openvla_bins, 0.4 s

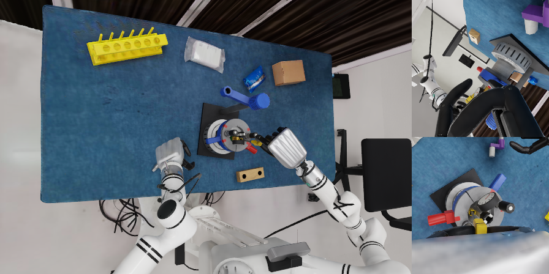R 162 14 885, -70 -8 71, -53 -62 -58, 12, tips -9 100 112, -28 111 142, -26 72 85, -38 80 64, -56 81 57. L -47 69 903, 74 11 66, -34 -79 51, 24, tips 23 96 111, 48 122 136, 41 79 83, 54 82 67, 68 86 54. Camera 967, 42 -6 -91

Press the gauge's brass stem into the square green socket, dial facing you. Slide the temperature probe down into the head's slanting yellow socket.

124 128 135 128 128 128 0 128 128 128 128 128 128 128 128 128 128 128 128 128 128 128 128 128 128 128 128 128 80 128 128 128 128 128 128 128 128 128 128 128 128 128 128 128
